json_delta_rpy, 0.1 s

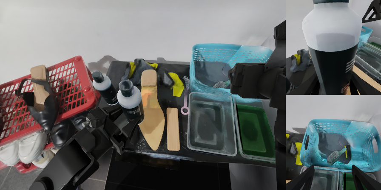R 546 -132 172, 71 6 -70, 8 -100 1, 65. L 429 138 135, 81 -55 -21, -56 -83 1, 46. Camera 310 66 480, 44 13 -89, 14 -99 -8

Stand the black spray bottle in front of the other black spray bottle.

{"right": {"rotation": {"roll": 0.4, "pitch": 0.0, "yaw": -0.4}, "grip": 0.66}, "left": {"position": {"x": -0.9, "y": 16.4, "z": -3.2}, "rotation": {"roll": 0.2, "pitch": 0.0, "yaw": 1.8}, "grip": 0.30}}
